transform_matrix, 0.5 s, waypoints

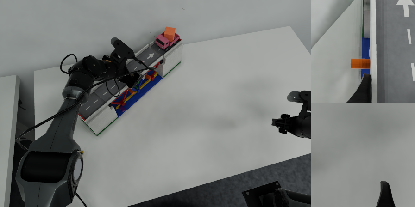R 206 -395 126, 37 -17 -91, -42 -91 0, 44. L 523 26 128, 37 -57 -74, -85 -52 -3, 76. Camera 98 54 740, 41 -11 -90, -26 -97 0
right matrix: 0.831 -0.418 0.367 0.206 -0.381 -0.908 -0.174 -0.395 0.406 0.005 -0.914 0.126; gripper: 0.044
left matrix: 0.366 -0.854 0.369 0.523 -0.639 -0.519 -0.568 0.026 0.676 -0.028 -0.736 0.128; gripper: 0.076

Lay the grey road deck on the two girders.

right matrix: 0.831 -0.418 0.367 0.206 -0.381 -0.908 -0.173 -0.395 0.406 0.004 -0.914 0.126
left matrix: 0.379 -0.854 0.356 0.524 -0.643 -0.520 -0.563 0.022 0.666 -0.016 -0.746 0.128; gripper: 0.065
